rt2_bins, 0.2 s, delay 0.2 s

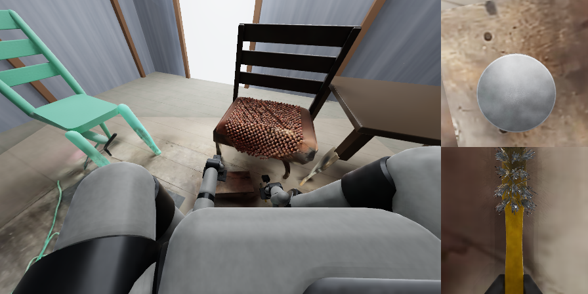R 445 -235 -38, 32 2 -95, 9 -100 0, 9. L 499 89 98, 35 -5 -94, -15 -99 -1, 89. Base. Camera 61 60 810, 70 0 -72, 0 -100 0

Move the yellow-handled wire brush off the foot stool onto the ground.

0 126 131 122 130 128 126 255 127 128 127 128 128 128 3 128 128 128
